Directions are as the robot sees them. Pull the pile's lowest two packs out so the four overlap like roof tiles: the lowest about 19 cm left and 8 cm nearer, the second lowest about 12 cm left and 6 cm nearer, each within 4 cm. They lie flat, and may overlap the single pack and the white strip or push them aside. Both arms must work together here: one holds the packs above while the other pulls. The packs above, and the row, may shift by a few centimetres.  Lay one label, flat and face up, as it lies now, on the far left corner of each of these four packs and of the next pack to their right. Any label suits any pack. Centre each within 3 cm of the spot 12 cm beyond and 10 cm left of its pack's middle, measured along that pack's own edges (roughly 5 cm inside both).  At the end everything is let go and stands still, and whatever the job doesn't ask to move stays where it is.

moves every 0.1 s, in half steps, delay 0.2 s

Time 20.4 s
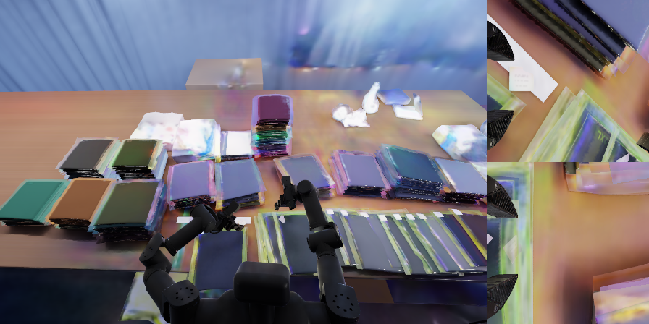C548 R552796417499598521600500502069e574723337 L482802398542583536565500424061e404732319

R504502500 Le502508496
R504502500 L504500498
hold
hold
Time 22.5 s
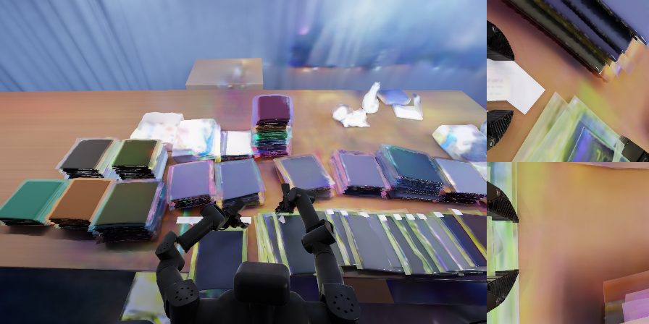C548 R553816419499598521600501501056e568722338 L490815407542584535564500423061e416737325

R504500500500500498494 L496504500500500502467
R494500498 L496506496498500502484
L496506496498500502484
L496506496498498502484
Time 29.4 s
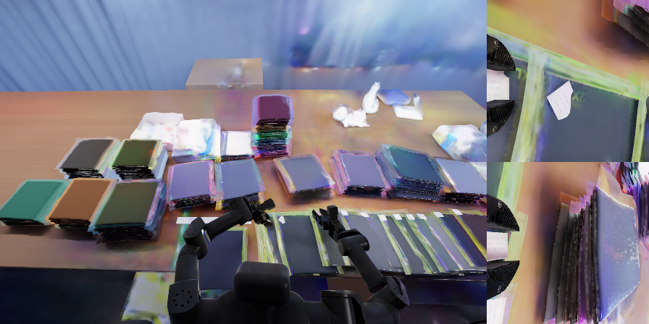C548 R605804417485553583598499518037e623739285 L531808402552584515528500404036e442731338

R500500500500500500513
R498496502500500500505
hold
hold
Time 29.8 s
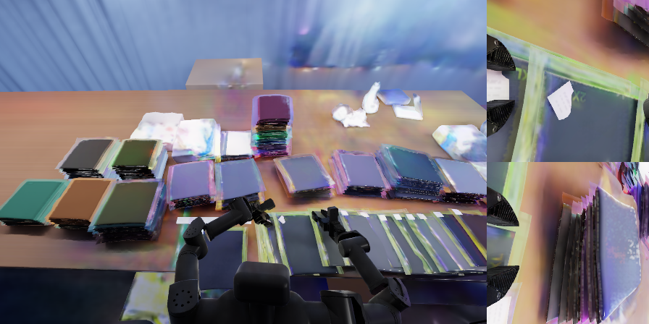C548 R605805416485553583598500518049e623739283 L531808402552584515528500404036e442731338

hold
hold
R498474498500492498500 L500500502500500500515
R498452496498486496500 L500500500500500500515
R493444486495470490500 L498480494496494500512
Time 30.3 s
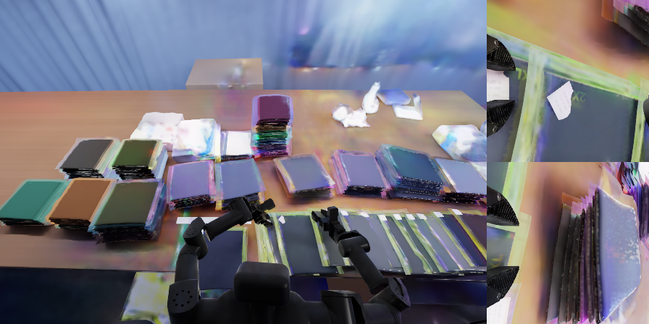C548 R605804416484554583598500519050e624738284 L531808402552584515528500404037e442730338

R484450471491456487500 L495458488492488498505
R481472457489450485505 L486462475484472497500
R473488452489448483505 L477482459474458498500
R469504452489450483513 L476500441468454496500
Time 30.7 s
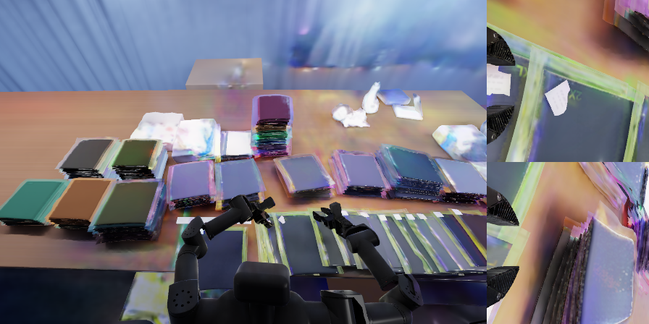C548 R602795411468559574590495543050e629729284 L530804400551585515535496406050e441731337

R469506458489450485511 L478502437468452494500
R469512458489450485517 L480504433465452492500
R469514460489450485512 L478504435465452492500e519570447
R461516456489448487518e486516527 L478506435465450492500e515564443
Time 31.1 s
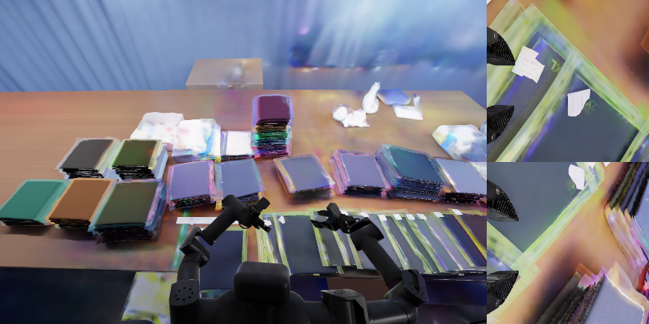C548 R596796401452570553567490574063e631724286 L524803389546588514564478426050e442741331

R461516458489450487513e484518529 L468510434462446496500
R461516458489450487518 L465512422458442495500e485568421
R463514458489448487513 L461512416454438495500e458566410
R465516458489448487518 L455522417454440499500e450558409
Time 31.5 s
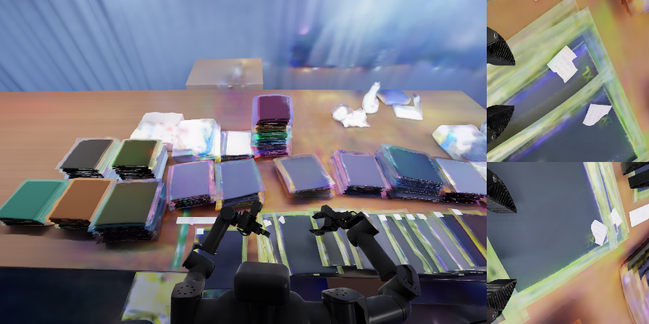C548 R589799391445579526533492594082e628726291 L520803379546588511581464454050e444752321

R465518460489450485513 L469526428462450498500
R474532472493464488511 L487532445480470497500
R479544481496478494506 L491544454490486499500e463514456
R493548486496492498500 L496542470494494498500e459498483
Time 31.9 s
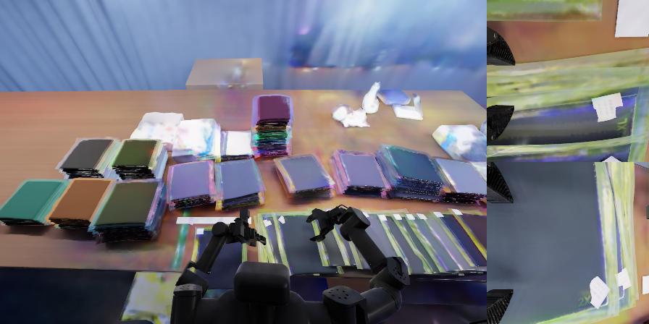C548 R582803382449586500498498600101e624728298 L514806365544590504590456499050e437762306

R496542496 L499538482
R502534498 L503530490
R498528494 L502526494e478490507
R498522494 L502516496e479490511
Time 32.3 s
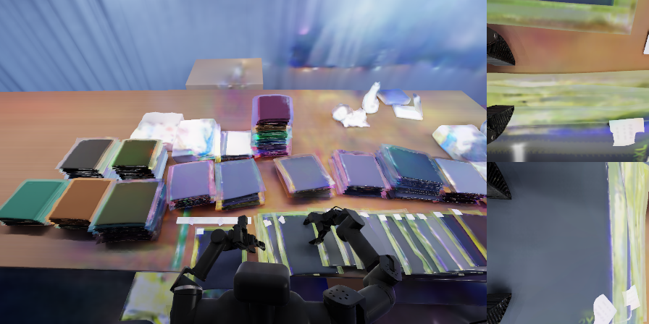C548 R581810381450587496491499600105e621731301 L513813361545589503589455505050e432764301

R498516494 L498508498
R498514492 L498508496
R498512492 L498508496
R498512492 L498508496
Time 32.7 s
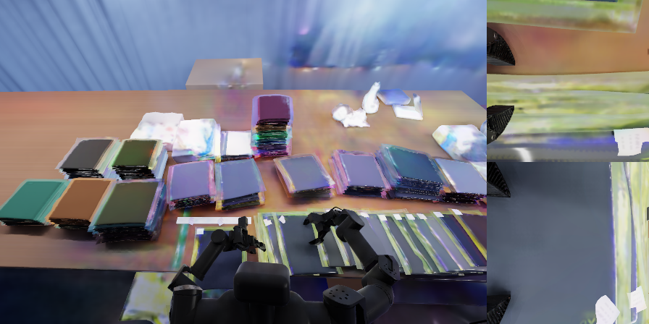C548 R581812381450586496492499600108e620732302 L513815360546589503589454505050e430763302

R500514492 L498508496
R500514492 L498508496
R498512492 L498508496
R498512492 L498508496
R498512492 L498508496
R500512492 L498508496
R500512492 L498508496
R498512492 L498508496
R498510492 L498504498500500502486
R500508492 L500502498500500502486
R500508492 L504504498500500502489
R500508492 L508506498500500500495e489490513
R500510492 L512506497e487488515
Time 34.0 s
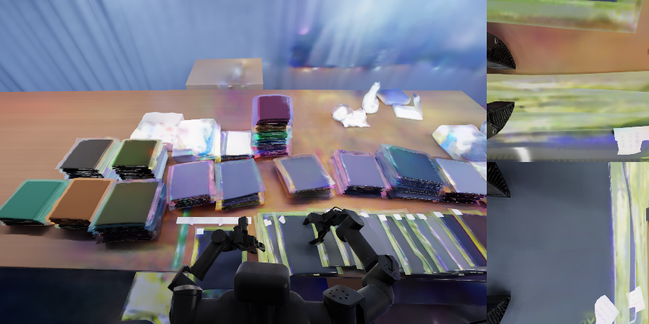C548 R581812381450586496491499600108e620732302 L514815360545589503589455505039e430762302

R500510492 L510504497
R500510492 L508500498500500496500
R500510492 L506496498500500492500
R500510492 L506490498501500480500
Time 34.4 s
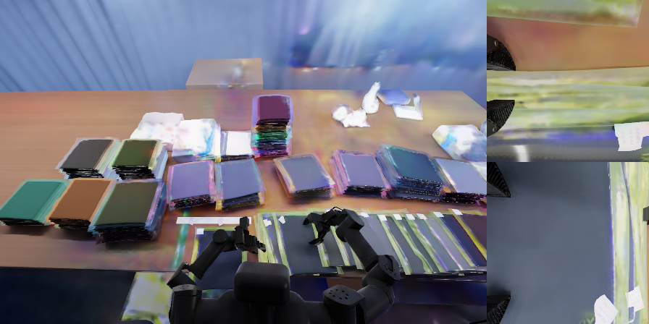C548 R581812381450586496491499600108e620732302 L515815360545589504589455505036e428761303

R500510492 L506486498500500470500e467494486
R500510492 L506482498501500456500e459494479
R500510492 L506478496503502448500
R498510494 L504480496501500450500
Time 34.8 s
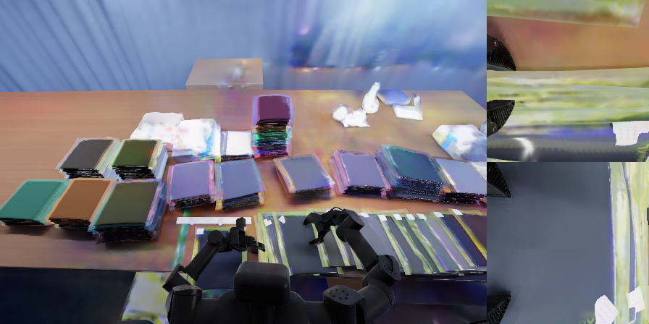C548 R581812381450587497492499600108e620732302 L515813361559581505581441504036e424761301

R498510494 L504482496501500452500
R496508494 L508486498501500456500
R496508494 L508492500500500462500
R496508494 L516496499499500478500
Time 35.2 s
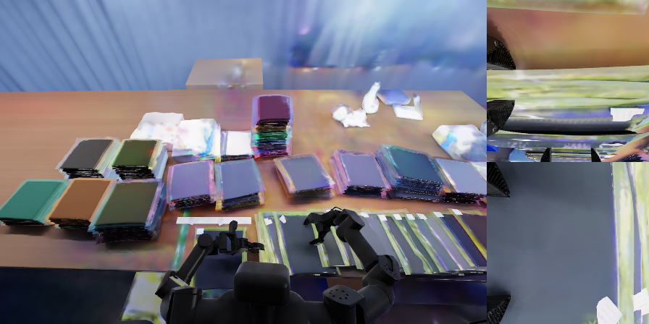C548 R581812381450587496492499600108e620732302 L517809360584554506554416502037e419760297

R496506494 L522498499498500492500
R496506494 L522494501
R496506494 L516496501
R486484495 L510498499
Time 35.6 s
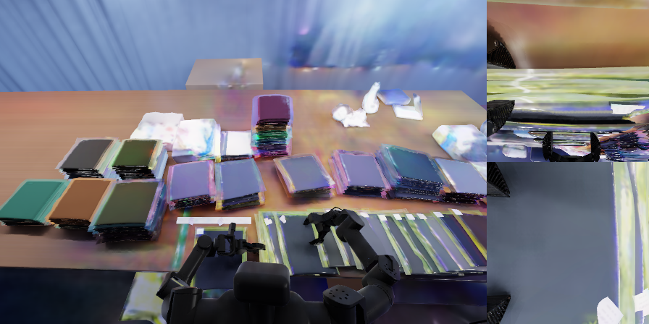C548 R581812381450587496492499600108e620731302 L519809360590543505543410502036e420761296

R474460494 L506498498
R439438492 L504498498500500500464
R420424495502496500500 L504498498500500500464
R387442489504494502500 L504496498500500498474
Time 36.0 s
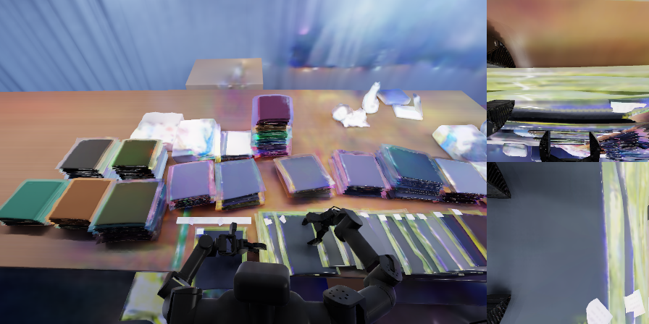C548 R577808380451587495492501600106e621731301 L520809361590543505543410502032e421761297

R373468484502494502500 L502502498500500500484
R362488474500494500500 L502502498500500500484
R362492476502494500500e455542525 L502502498500500500484
R368496478502494502500e447546525
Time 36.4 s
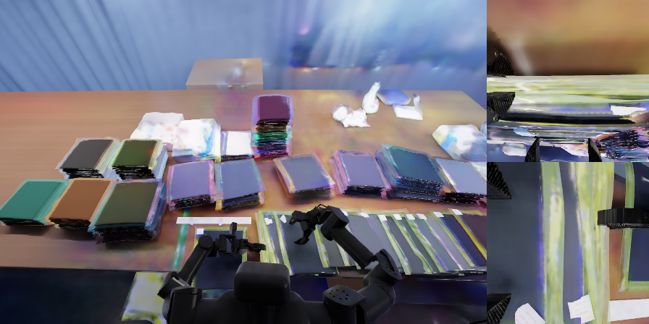C548 R555800376451587494490501599106e620731302 L520808361590543506543410502016e421761297

R372504474500496504500
R423528487
R468548494
R500548500
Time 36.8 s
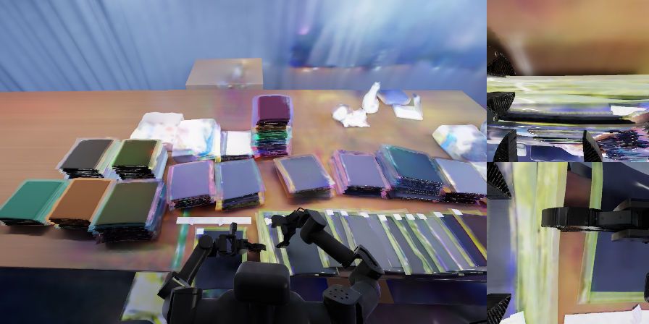C548 R530801372451587494487500599106e611739307 L521808361590543506543410502016e421761296

R500536498
R500516502
R502510502
R502506500 L500496500
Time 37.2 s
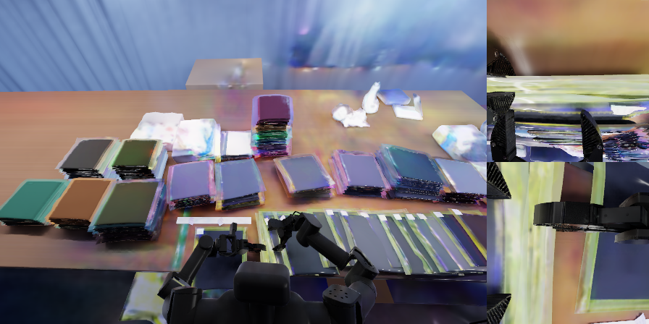C548 R527808372450586493487500599106e608742307 L521809360590543506543410502016e421761296

R502506500 L500496500
R504504500 L500496500
R504504500
R502504500
R502504500
R504506500
R504506500
R504504500
R504504500
R504506502
R504508502
R504510500
R504512500 L483500491
R504516500 L465502482
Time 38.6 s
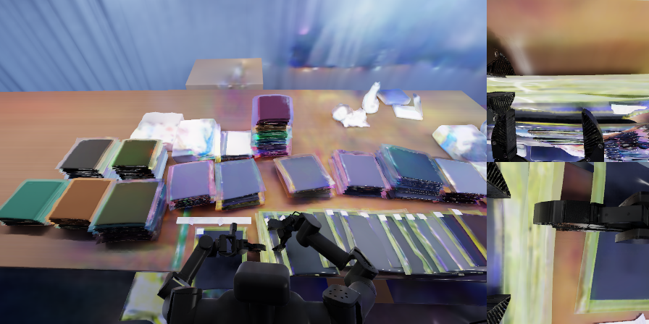C548 R527809372450586494486500599107e608742307 L520809360590543506543410502016e420761296

R508518502 L452504475
R512520499 L448506475
R512522499 L444506477
R512522499 L443508478
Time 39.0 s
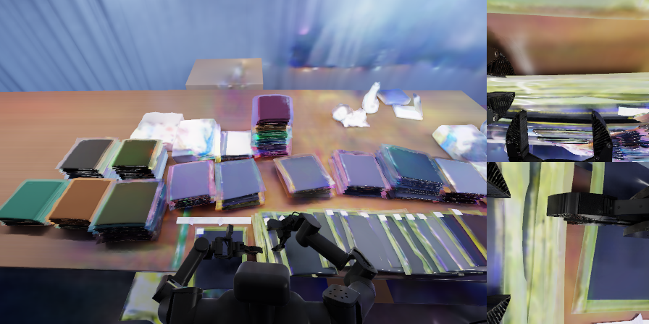C548 R526809372449586494486499599108e607743307 L514809356591542505542409502016e416760293

R514522499 L443510478
R514524499 L443512478
R512524497 L441512478
R512524497 L441514478
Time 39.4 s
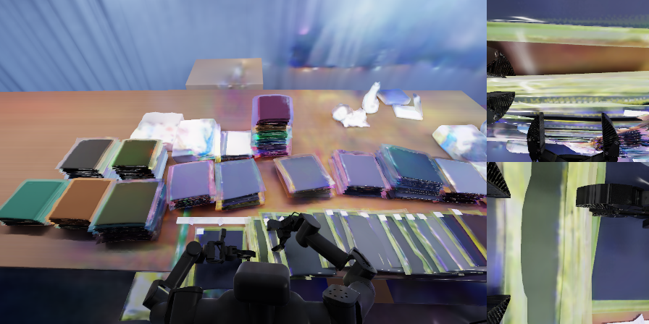C548 R526810372449586494486499599108e607743307 L505808351591541505541409502015e409758287

R514524497 L443516478
R516524499 L443516478
R514522499 L461514488
R514518499 L480514497e499502490
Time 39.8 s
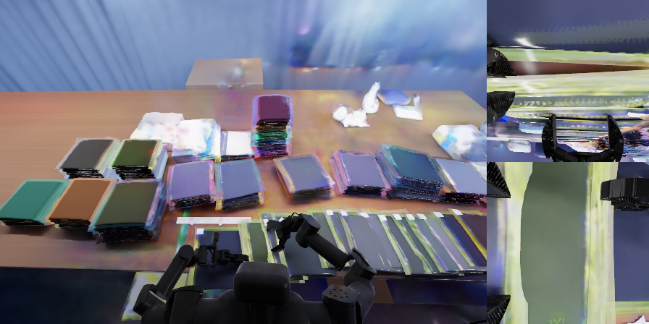C548 R526812372449586494486499599108e607743307 L495808346591541505541409502015e403754282

R514516499 L490512503e506506494
R514516499 L490512503
R514514499 L490514503
R514514499 L490514503
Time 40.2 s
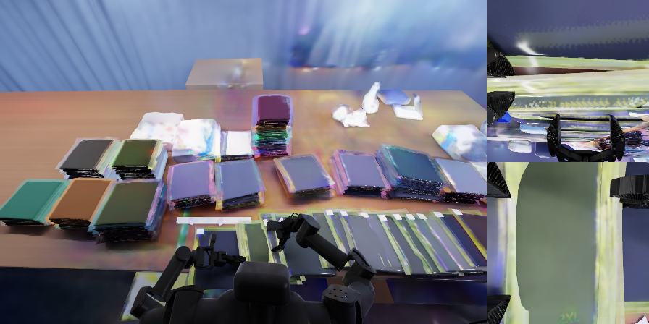C548 R526812372449586494486499599108e606744307 L493808345591541505541409502015e401754280

R514514499 L492512502
R514514499 L492510502
R514514499 L494508502
R514514499 L494506504
R514512499 L496504504
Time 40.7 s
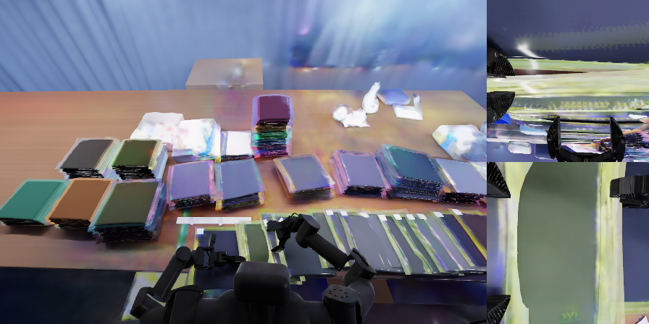C548 R526813372449586494486499599108e606744307 L492809345591542505542409502015e401754280

R514512499 L498502502
R512512499
R512512499
R512512499
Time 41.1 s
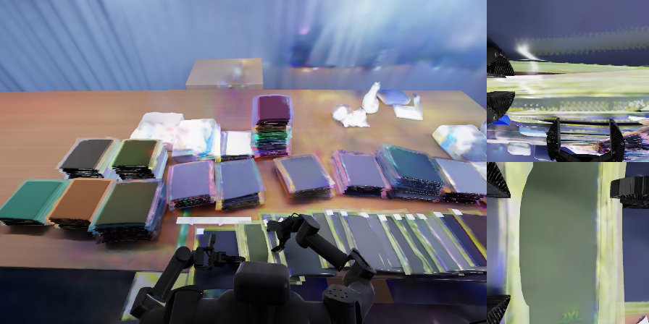C548 R526813372449586494486499599108e607744307 L492810345590542505542409502015e401754280

R512512499
R512512499
R512512499
R512512499
R512510499
R512510499
R508488496
R504466494
R479462481500502498500 L500500502500500500514
R452468475 L500500500500500500509
R436480468502502502500 L502500498500500500506
